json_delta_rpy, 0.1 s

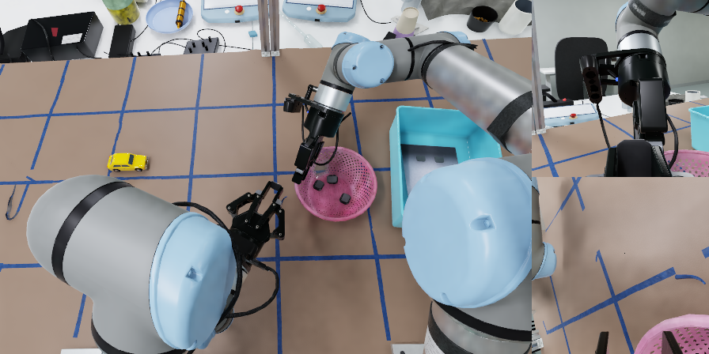R 482 -63 122, -66 38 -65, 55 -34 -76, 39. L 423 -1 187, 87 -50 0, -50 -87 0, 25. Camera 167 -10 806, 42 4 -91, -2 -100 -5

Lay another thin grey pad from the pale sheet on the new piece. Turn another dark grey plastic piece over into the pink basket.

{"right": {"position": {"x": -1.3, "y": 3.7, "z": 3.6}, "rotation": {"roll": 1.7, "pitch": 3.0, "yaw": 0.1}, "grip": 0.51}, "left": {"position": {"x": 0.7, "y": -0.7, "z": 0.0}, "grip": 0.00}}
